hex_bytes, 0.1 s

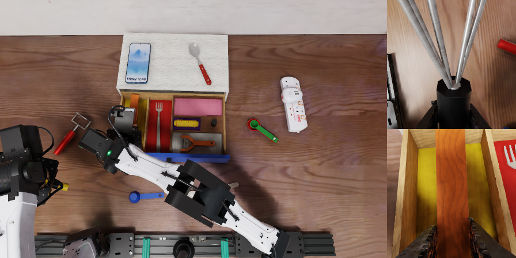R -202 818 287, 3 70 71, 100 3 -6, 25. L -385 673 88, -41 91 6, 17 1 98, 20. Camera 866, 1 95 32, 100 -1 0

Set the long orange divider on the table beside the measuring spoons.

8447F67D680E822812FFF800800800800800800FFF
